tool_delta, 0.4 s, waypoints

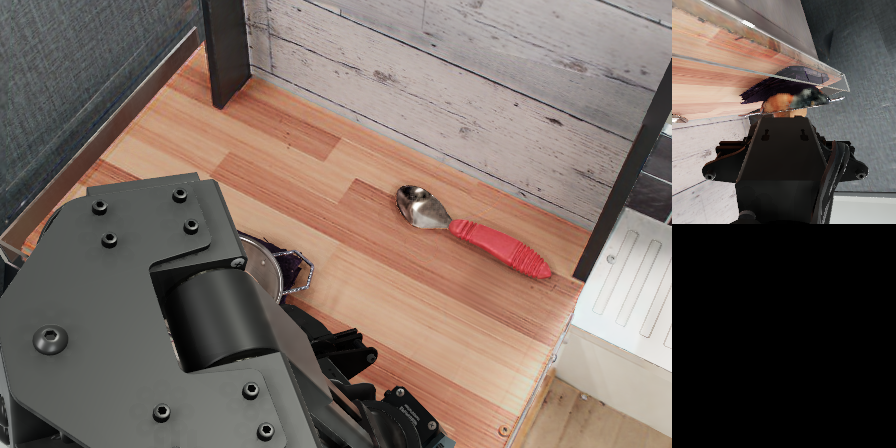R -42 554 255, -48 44 76, -87 -28 -40, 20. Camera 621, 0 85 52, 100 0 0

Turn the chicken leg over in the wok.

R504500504499502503524
